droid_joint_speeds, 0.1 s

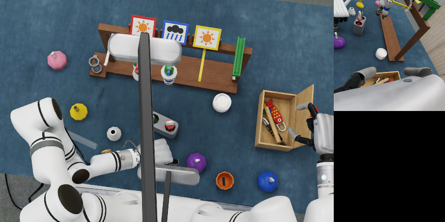R joints 27 -66 -32 -111 -73 113 7, 309 -326 238, 44 70 -57, 89 -25 38, 52, tips -3 87 134, -15 130 153, -14 79 81, -30 80 71, -46 83 61. L joints -58 -99 24 -102 72 62 38, 157 34 21, -43 -26 -86, 52 -86 0, 51, tips 2 83 133, 20 129 150, 18 80 81, 34 81 71, 54 79 71. Camera -4 -1 1354, 26 3 -97, 11 -99 0

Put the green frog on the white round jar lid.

[0.00, 0.00, 0.00, 0.00, 0.00, 0.00, 0.00, 0.41, 0.000, 0.000, 0.000, 0.000, 0.000, 0.000, 0.000, 0.000, 0.000, 0.000, 0.000, 0.000, 0.000, 0.000, 0.000, 0.03, -0.11, 0.00, 0.10, -0.02, 0.01, 0.02, 0.54, 0.000, 0.000, 0.000, 0.000, 0.000, 0.000, 0.000, 0.000, 0.000, 0.000, 0.000, 0.000, 0.000, 0.000, 0.000]
